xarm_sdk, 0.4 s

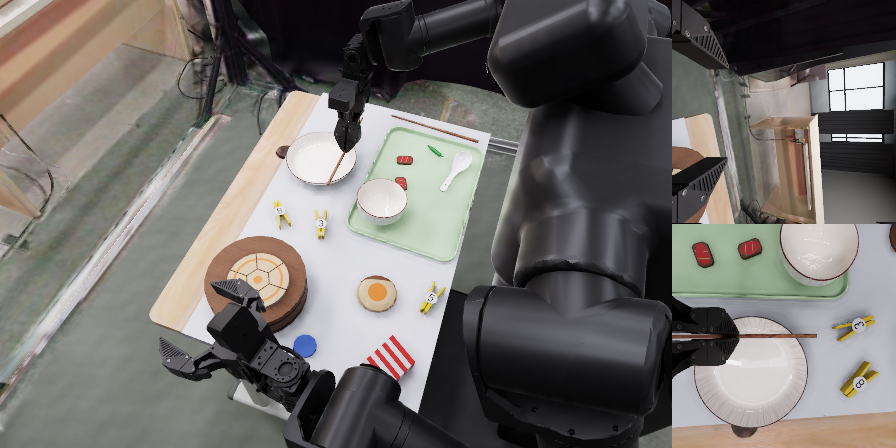R 404 -365 61, 0 14 -99, 100 0 0, 5. L 469 219 221, 92 -19 -33, -22 -98 -3, 108. Camera 128 427 909, 21 -54 -82, -93 -36 0
right.set_servo_cartesian([404.5, -364.9, 61.1, -180.0, -8.1, 89.8])
right.set_gripper_position(37)
left.set_servo_cartesian([468.6, 219.3, 221.2, -173.9, -70.7, -18.2])
left.set_gripper_position(850)

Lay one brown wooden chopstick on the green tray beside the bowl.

right.set_servo_cartesian([320.2, -346.8, 100.4, -180.1, -8.1, 89.8])
right.set_gripper_position(0)
left.set_servo_cartesian([397.0, 152.1, 178.7, -165.7, -52.0, -40.4])
left.set_gripper_position(844)
